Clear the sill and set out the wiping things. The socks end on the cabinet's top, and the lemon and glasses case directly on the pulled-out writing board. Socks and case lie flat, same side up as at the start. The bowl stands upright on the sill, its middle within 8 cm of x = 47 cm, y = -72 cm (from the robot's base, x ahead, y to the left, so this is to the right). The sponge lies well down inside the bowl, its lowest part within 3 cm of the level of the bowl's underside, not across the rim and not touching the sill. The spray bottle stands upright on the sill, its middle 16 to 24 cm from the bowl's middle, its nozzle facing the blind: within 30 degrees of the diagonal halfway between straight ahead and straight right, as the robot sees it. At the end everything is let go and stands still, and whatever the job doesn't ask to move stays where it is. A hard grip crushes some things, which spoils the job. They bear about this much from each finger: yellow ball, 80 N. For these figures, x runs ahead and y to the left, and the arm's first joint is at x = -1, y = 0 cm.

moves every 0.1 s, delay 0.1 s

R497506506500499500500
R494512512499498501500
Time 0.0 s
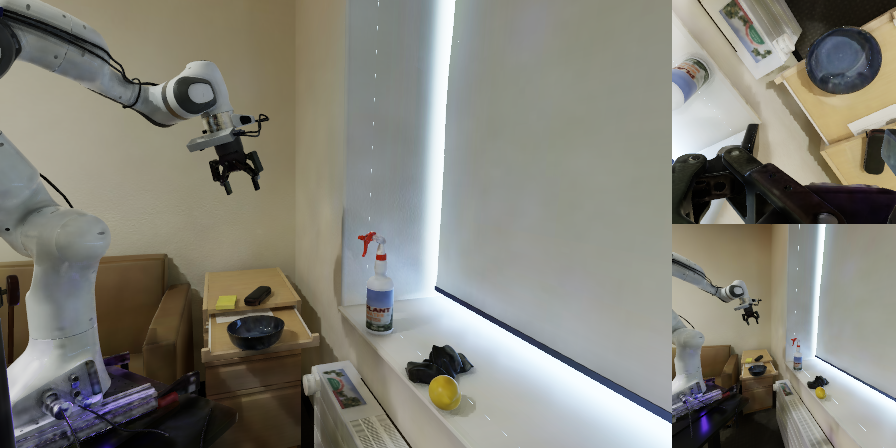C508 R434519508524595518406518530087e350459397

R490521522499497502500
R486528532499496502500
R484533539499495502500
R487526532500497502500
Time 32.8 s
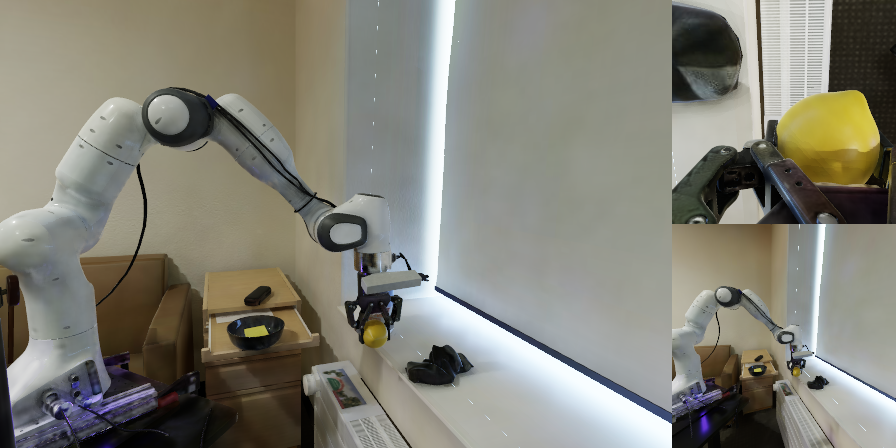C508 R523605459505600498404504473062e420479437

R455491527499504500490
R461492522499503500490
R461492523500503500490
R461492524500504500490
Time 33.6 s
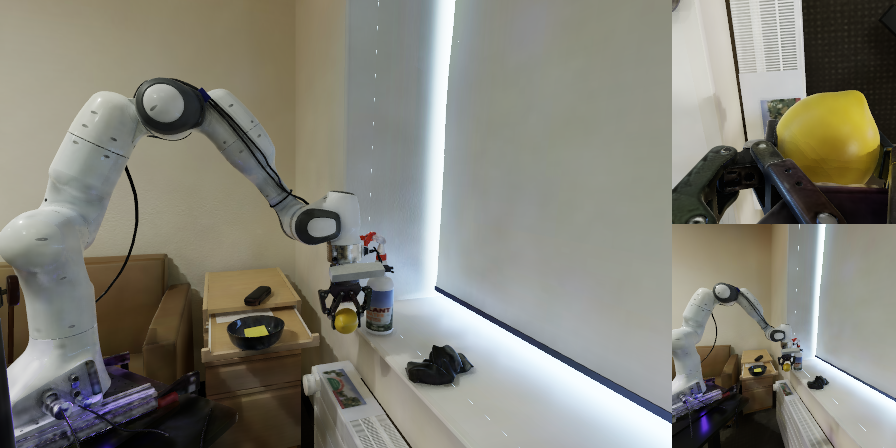C508 R507604477504600498402503479062e412473442

R464495531500504499490
R468495526500503500490
R468496528500503500490
R469496529500504500490
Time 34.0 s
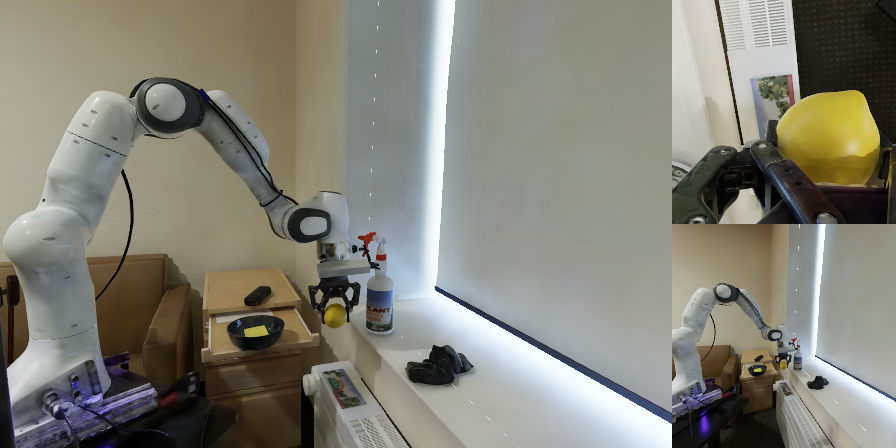C508 R500605487504600497402503482062e410472446

R467497533500504500490
R471497527500504500490
R471498529500504500490
R472500530500504499490
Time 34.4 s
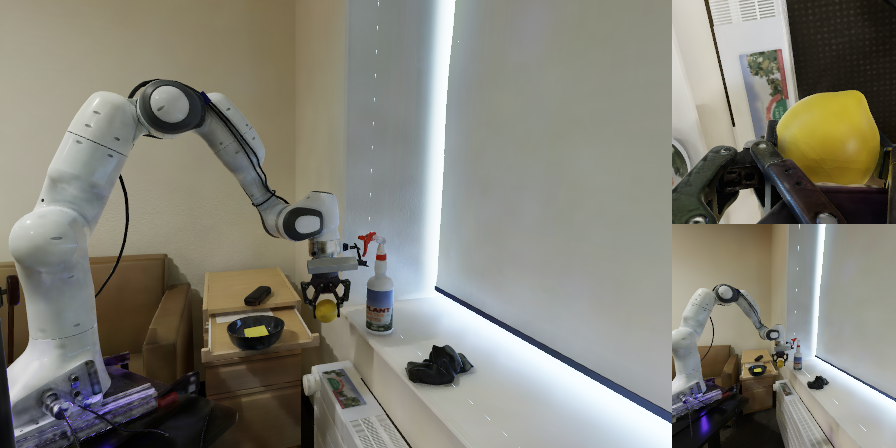C508 R493605498504600497401503486062e408472449

R472502534500504500490
R476502528500503500490
R476505530500503500490
R477508532500504500490
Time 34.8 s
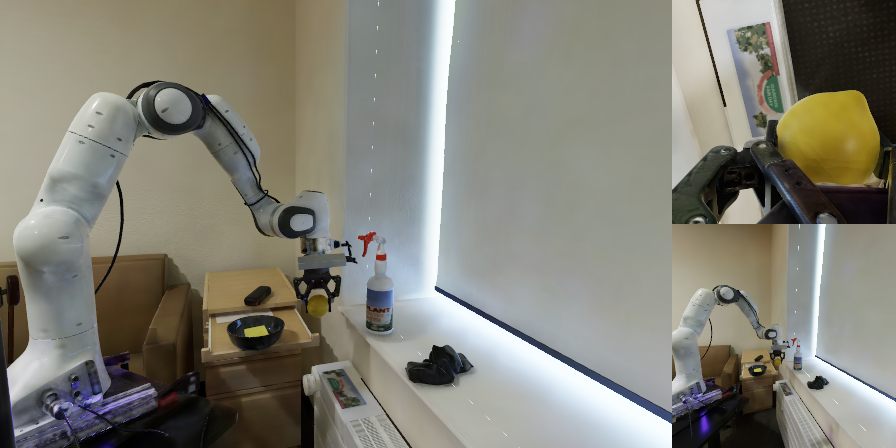C508 R487605508504600497401504489062e406472453

R477510536500504500490
R482510531500503500490
R483511534500503500490
R484512536500504500490
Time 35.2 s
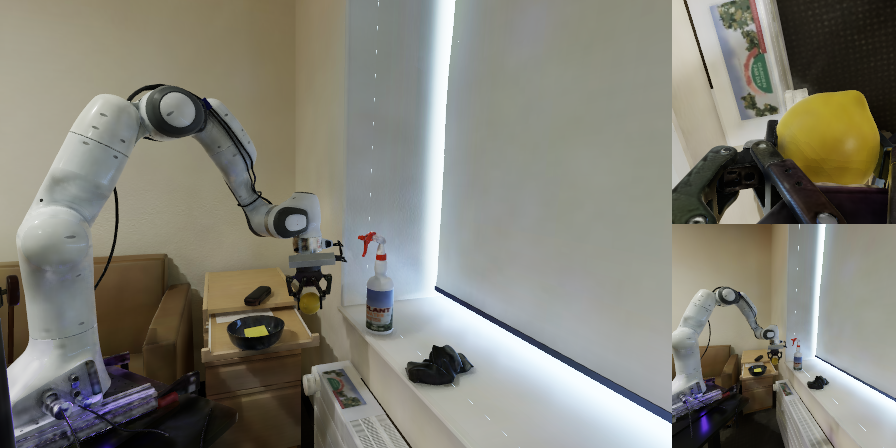C508 R480607517504600497400504492062e404473457

R483513541500505500490
R486512534500504500490
R485513536500504501490
R485514536499504501490
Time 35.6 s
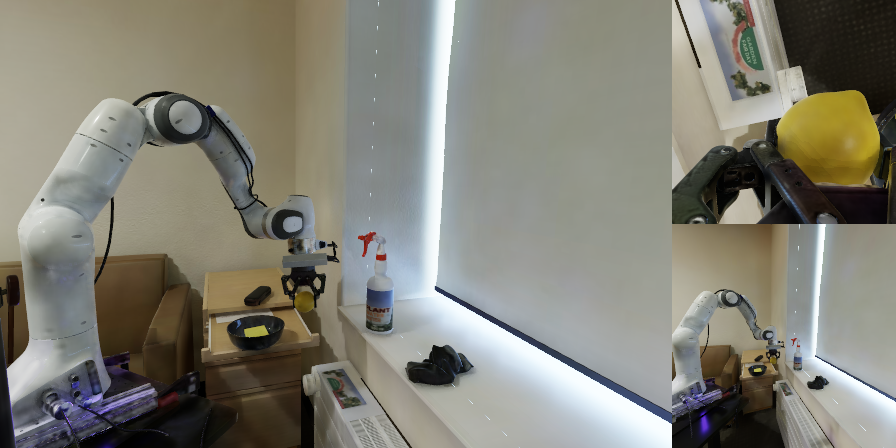C508 R476610528504600497400504495062e404476462

R484514540499504501490
R486512533499503501490
R484513534499503501490
R484514535498504501490
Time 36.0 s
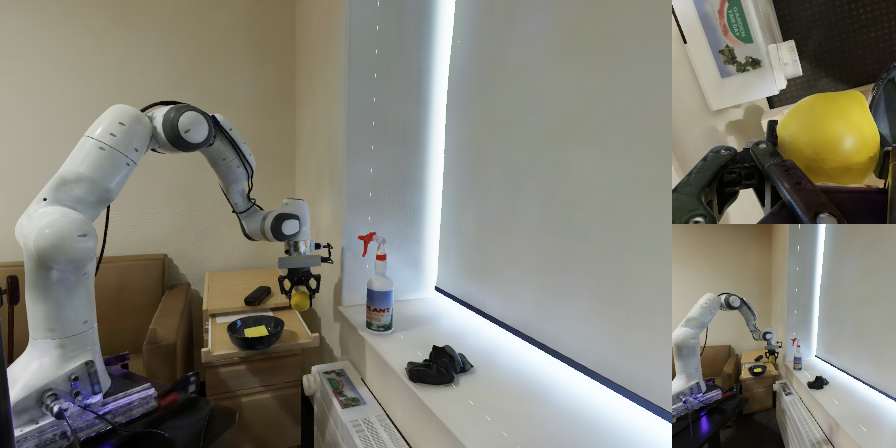C508 R471613539505600498400505498062e404480468

R483515538498505501490
R485513531498504501490
R485515533498504501490
R486517534498504501490
